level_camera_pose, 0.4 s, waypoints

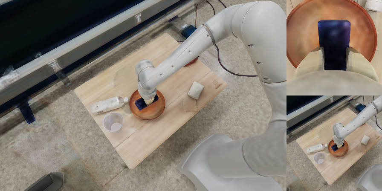R 19 836 395, 0 100 1, -53 -1 85, 51. Camera 900, 0 89 45, 100 0 0
R505709349500600501447499585051

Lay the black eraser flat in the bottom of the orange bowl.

R505714348500600501447500585011
